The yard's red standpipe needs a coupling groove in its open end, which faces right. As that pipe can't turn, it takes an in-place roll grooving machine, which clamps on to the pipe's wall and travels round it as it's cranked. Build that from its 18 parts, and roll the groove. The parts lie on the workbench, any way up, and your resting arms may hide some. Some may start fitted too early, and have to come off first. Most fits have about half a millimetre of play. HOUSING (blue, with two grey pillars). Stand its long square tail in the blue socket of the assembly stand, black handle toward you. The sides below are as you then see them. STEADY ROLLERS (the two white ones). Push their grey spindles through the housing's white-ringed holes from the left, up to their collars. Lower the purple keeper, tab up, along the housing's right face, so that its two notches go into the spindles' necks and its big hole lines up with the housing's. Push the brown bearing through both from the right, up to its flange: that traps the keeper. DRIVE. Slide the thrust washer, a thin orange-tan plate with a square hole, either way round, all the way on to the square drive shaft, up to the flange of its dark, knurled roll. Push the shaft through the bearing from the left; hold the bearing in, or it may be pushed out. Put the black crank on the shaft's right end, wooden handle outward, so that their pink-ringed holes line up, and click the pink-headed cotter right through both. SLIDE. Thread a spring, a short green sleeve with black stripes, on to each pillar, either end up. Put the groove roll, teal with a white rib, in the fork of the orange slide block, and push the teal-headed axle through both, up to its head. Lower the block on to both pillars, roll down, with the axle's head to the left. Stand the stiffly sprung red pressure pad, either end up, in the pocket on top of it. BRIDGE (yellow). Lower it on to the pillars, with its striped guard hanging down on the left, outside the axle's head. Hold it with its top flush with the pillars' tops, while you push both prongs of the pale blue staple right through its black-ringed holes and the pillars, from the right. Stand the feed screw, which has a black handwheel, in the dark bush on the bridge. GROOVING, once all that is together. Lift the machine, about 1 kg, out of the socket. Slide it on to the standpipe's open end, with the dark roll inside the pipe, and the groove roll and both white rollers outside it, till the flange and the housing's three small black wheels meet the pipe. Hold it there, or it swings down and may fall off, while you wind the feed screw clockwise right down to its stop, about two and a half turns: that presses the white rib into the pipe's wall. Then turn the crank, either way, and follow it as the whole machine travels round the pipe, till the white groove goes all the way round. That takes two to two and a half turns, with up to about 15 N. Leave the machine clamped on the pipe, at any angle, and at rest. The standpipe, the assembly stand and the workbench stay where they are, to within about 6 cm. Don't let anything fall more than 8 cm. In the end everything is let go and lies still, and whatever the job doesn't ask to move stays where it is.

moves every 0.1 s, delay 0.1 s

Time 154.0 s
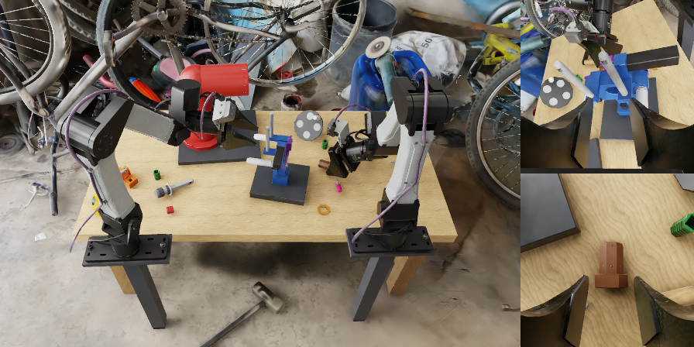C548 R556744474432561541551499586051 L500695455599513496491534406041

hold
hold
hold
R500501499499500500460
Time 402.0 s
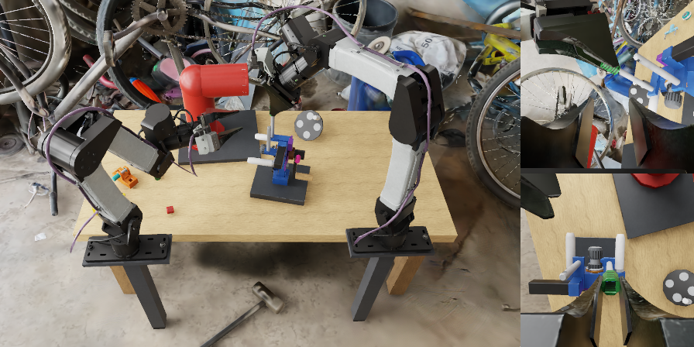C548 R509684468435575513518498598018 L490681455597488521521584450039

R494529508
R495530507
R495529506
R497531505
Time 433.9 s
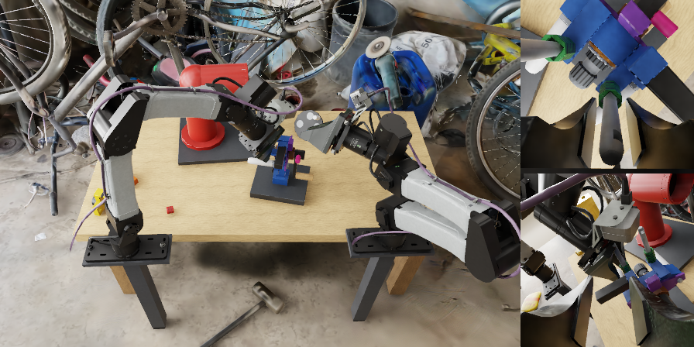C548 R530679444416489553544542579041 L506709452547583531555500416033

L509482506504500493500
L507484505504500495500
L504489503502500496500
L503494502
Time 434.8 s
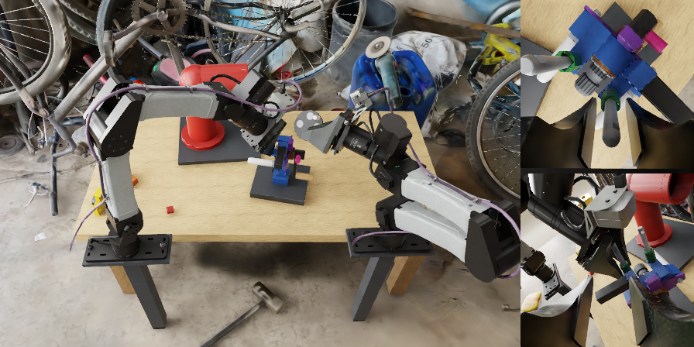C548 R530679444416489553544542579041 L509705453552578534555501416033

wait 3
L493501496
L486501492499500501500
L469503484498499504514
L453511475497498508514
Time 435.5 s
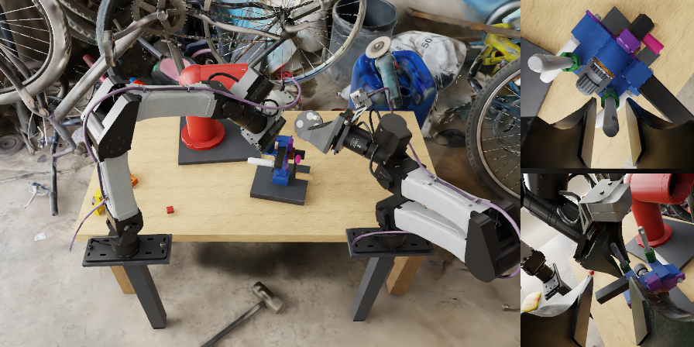C548 R530679444416489553544542579041 L508702452554576536555500416038

L431525472494495517522
L414534473492491525514
L404540482490489530521
L398543487490489533514
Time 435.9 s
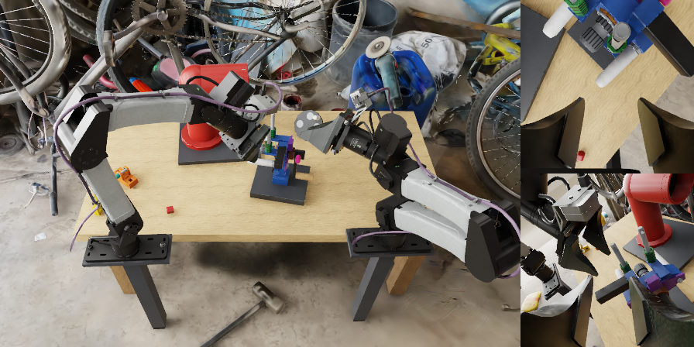C548 R530679444416489553544542579041 L487704446541584536561504421069

R501503500499500499500 L394542493488490534522
R501506501498500498500 L391540495486492535514
R505517506495504492500 L390536496482494533508
R510527513492508487500 L390533494479496531500
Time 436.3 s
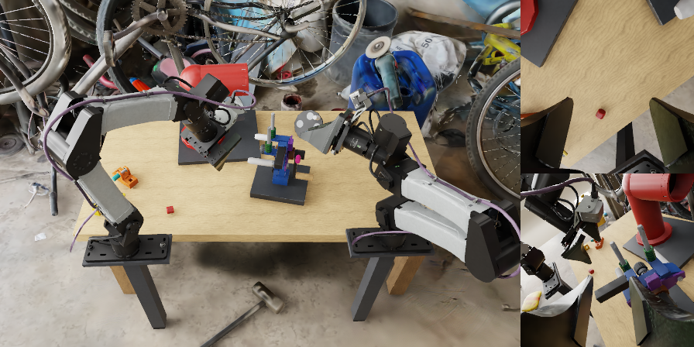C548 R530680444416491553545543578041 L462711450519592533570511429086

R523539522488514478509 L392529493473497528500
R535549530485519471509 L393528492468498526500
R548552532484522465510 L399524499465499521500
R555553528483522462505 L406515508467499515500
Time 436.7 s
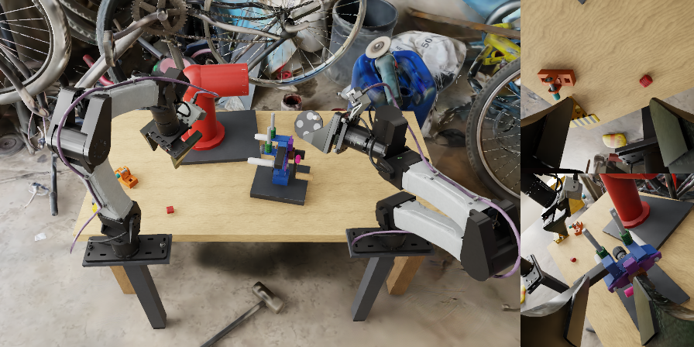C548 R537688451425516564564540566051 L431717456497599515577512438086

R562551521482520459507 L414518516473499510500
R567548516480518457500 L421526517476500507500
R573546512477514455500 L443539504480501504500
R578545509474512454500 L463547494484502503500
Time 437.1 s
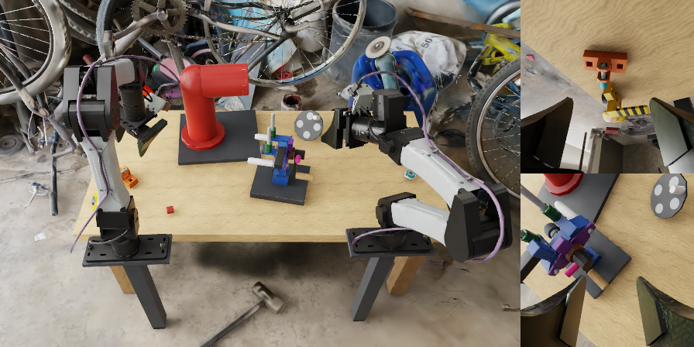C548 R557700461456557569589517543058 L404723470491600501583508445086

R582544505469507453500 L482541478484504502500
R583543500464502454500 L493534472484504501500
R584539494459496457500 L496527468484504501500
R583535488455492460500 L497522469484503501500
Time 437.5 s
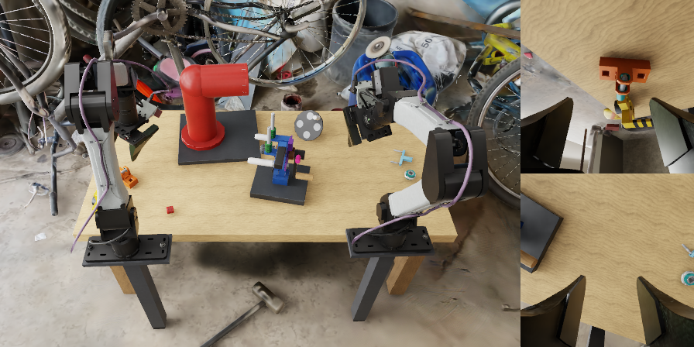C548 R579712467490590543593493537058 L402729471491600499582507444086

R581530484451488466500 L497518471485503501500
R579526481447485471500 L497517472486503501500
R575526483448484478500 L497517472486503501500
R570525484450484484500 L497517472486503501500
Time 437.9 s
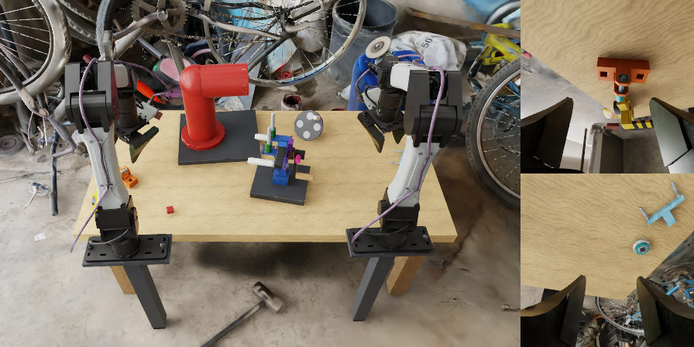C548 R602722473513599501585488551058 L402730469491599496582505443086

R556528485460487489500 L497514475487502501500
R545530486469490493500 L498508482491501501500
R527523480478494496500 L498501488494501500500
R516517478485497498500 L499498491496500500500
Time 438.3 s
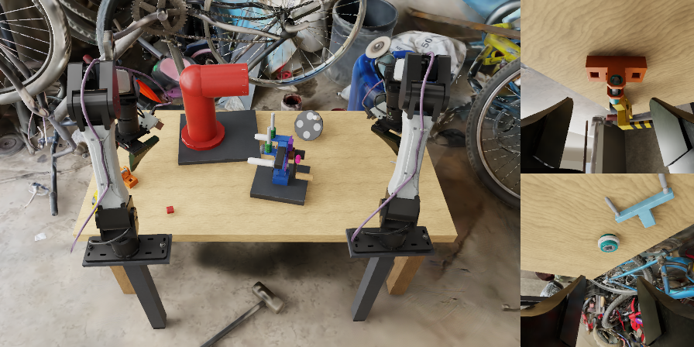C548 R613732475520596481581495559058 L401733465490599489581502441086

R509508477488499499500 L500499493
R507505478490499499500 L500499496
R507505478490500499500 L500500498
R507505478490500499500
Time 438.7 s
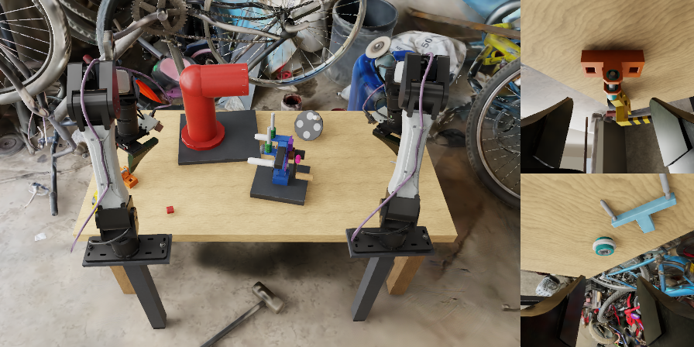C548 R613733475521596480580496560058 L401733464490599487581500441086

R507505478490500499500
R507505478490500499500
R505505479491500500500
R502504482492500500500
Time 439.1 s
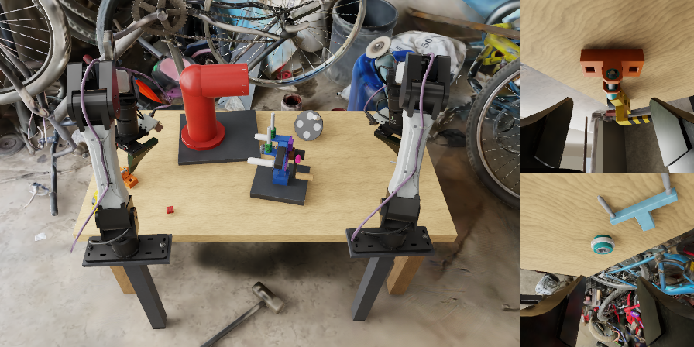C548 R615733472521595477580496560058 L401733464490599486581500441086

R500501487494500500500
R499499492496500500500
R499499495
R499499497
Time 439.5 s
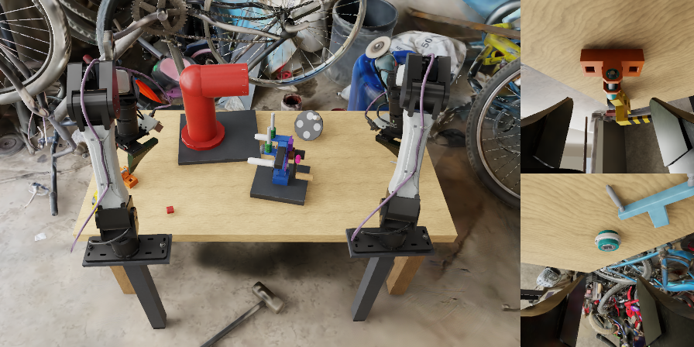C548 R615734470522594472580499560058 L401733464490599486581500441086

R499500498
hold
hold
hold
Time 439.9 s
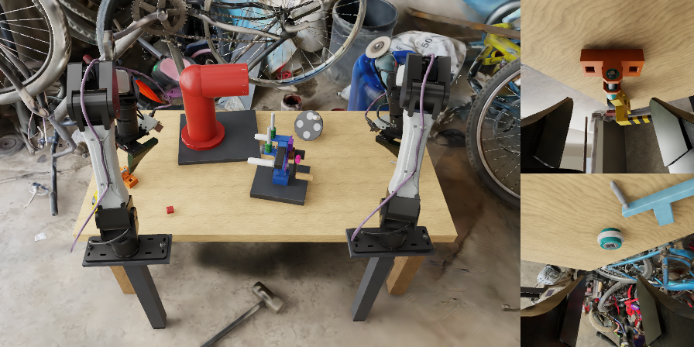C548 R615734469521593472580500560058 L401733463490599486581500441086

hold
L501506505503500500500
L501512510505501500500
L500522511505501500500
L499530512506501500500
L499529509504501500500
L498524507504500500500
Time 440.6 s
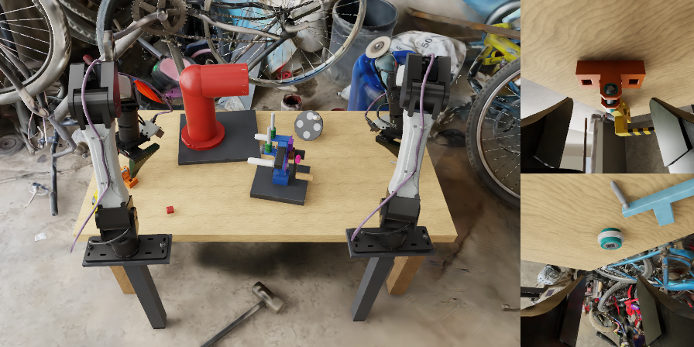C548 R615734469521593472580500560058 L401742462490598485581499441086

L498518509505500501500
L498516509505501500500
L498514506503501500500
L499512504
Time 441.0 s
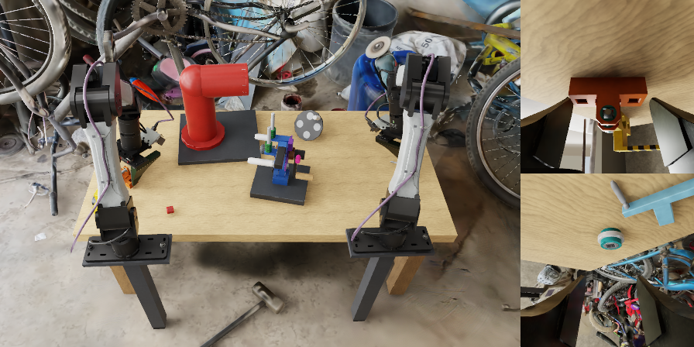C548 R615734469521593472580500560058 L401746461490598485581499441086

L499508505
L499505507
L499503509503501500500
L499503508
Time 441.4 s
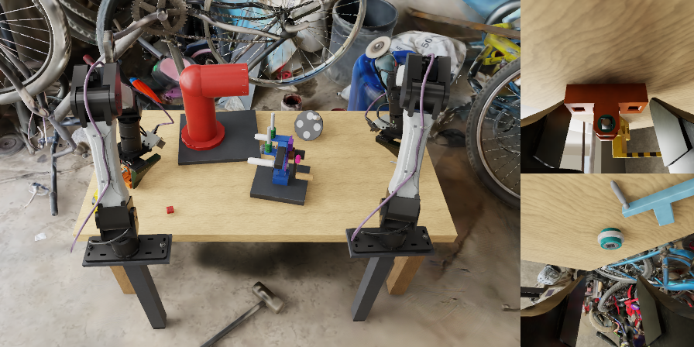C548 R615734469521593472580500560058 L401747460490598484581499442086

L499502508
L499501509503501500500
L499500508503501500500
L499500507
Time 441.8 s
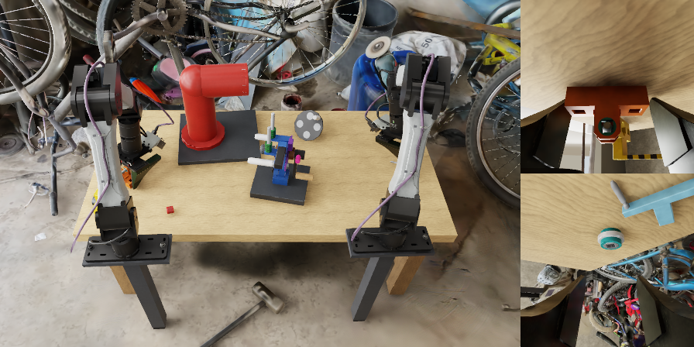C548 R615734469521593472580500560058 L401748461490598485581499441086

L499500506
L500499504
L500499504
L500499503
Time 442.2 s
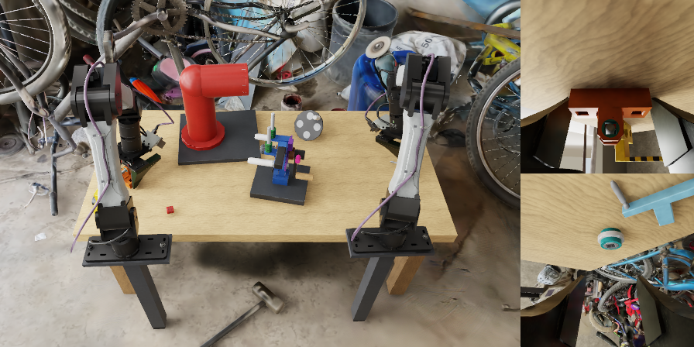C548 R615734469521593472580500560058 L401748462490598486581500441086

L500499503
L500499502
hold
hold
hold
